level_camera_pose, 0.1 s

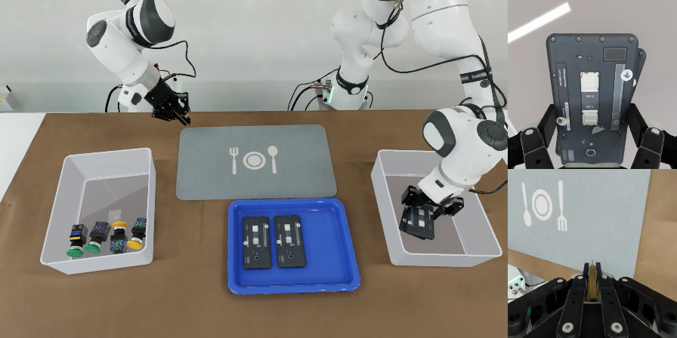R -198 738 712, 47 88 5, -88 47 -9, 11. L 497 833 446, -1 100 0, -96 -1 28, 75. Camera 853, 2 81 58, 100 -2 0
R451684428547588505412547491011 L624708361499600500404499528075

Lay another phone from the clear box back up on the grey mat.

R451684428547588505412547491000 L624689362499600501404499528035
